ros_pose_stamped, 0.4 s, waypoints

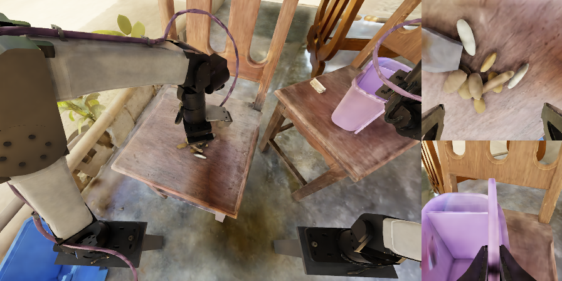R 360 -482 718, 67 -69 -28, -72 -69 1, 8. L 280 73 590, -1 1 -100, -96 -29 0, 80. Camera -5 16 1034, 51 3 -86, 3 -100 -2
right_pose: {position: {x: 0.3603, y: -0.4822, z: 0.7180}, orientation: {x: 0.737, y: -0.309, z: 0.552, w: 0.239}}
right_gripper: {position: 0.0076}
left_pose: {position: {x: 0.2798, y: 0.0730, z: 0.5904}, orientation: {x: -0.802, y: 0.597, z: 0.006, w: 0.001}}
left_gripper: {position: 0.0802}

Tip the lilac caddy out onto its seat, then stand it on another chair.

right_pose: {position: {x: 0.3573, y: -0.4818, z: 0.7004}, orientation: {x: 0.737, y: -0.312, z: 0.549, w: 0.242}}
right_gripper: {position: 0.0446}
left_pose: {position: {x: 0.2677, y: 0.0695, z: 0.5618}, orientation: {x: -0.587, y: 0.809, z: -0.003, w: 0.004}}
left_gripper: {position: 0.0804}
